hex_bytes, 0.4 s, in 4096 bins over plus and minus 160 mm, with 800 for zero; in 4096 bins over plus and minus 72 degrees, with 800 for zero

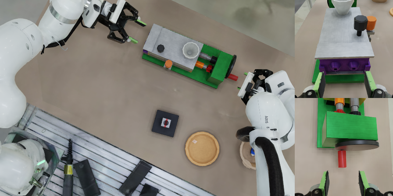R 338 1206 192, -36 82 44, 37 -30 88, 48. L -25 1228 373, 83 43 -37, -40 -1 -92, 64. Camera 1325, 0 99 11, 100 0 0

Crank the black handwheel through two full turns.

done
